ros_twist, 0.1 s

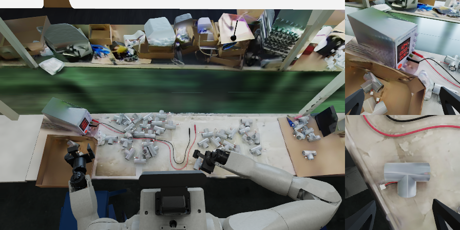R 370 -204 84, 11 25 -96, 91 -41 -1, 68. L 433 483 208, 90 26 -36, 29 -96 2, 89. Camera 29 20 1322, 48 -3 -88, -2 -100 2

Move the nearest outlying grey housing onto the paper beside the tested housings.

right_twist: {linear: {x: -0.001, y: -0.001, z: -0.029}, angular: {x: 0.16, y: -0.05, z: 0.01}}
right_gripper: {position: 0.068}
left_twist: {linear: {x: -0.004, y: 0.009, z: 0.020}, angular: {x: 0.00, y: 0.00, z: 0.00}}
left_gripper: {position: 0.089}
